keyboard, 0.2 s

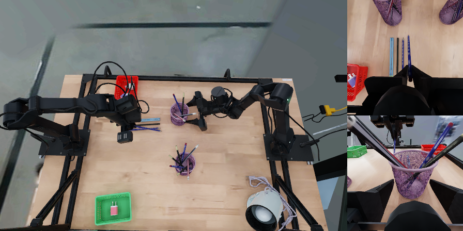R 74 985 442, -93 35 -7, -7 3 100, 76. L -161 934 359, 38 93 2, 7 -1 -100, 6. Camera 1036, 1 92 40, 100 -2 0

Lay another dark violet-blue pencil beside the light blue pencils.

R> x40 L> a8 f31 x6
